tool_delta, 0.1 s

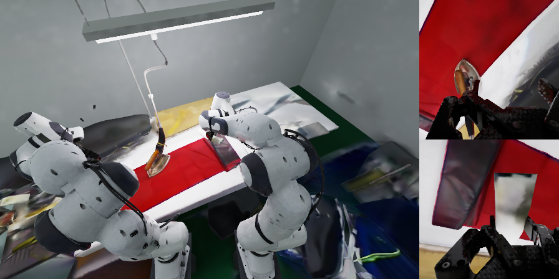R -3 827 684, -16 99 5, -65 -6 -76, 48. L -633 729 474, 9 98 15, -94 3 34, 88. Camera 1089, -2 78 63, 100 3 0

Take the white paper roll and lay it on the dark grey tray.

R468555490492495475460 L454454497510496524500
